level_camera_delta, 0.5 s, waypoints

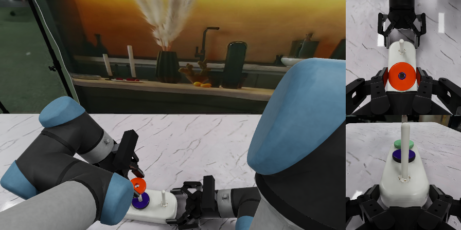R -8 700 294, -90 42 13, 14 -1 99, 83. L -101 577 306, 43 90 -6, -14 0 -99, 48. Camera 727, 0 71 70, 100 0 0

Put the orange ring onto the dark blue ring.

R501501500499499500460 L500518500500500500460
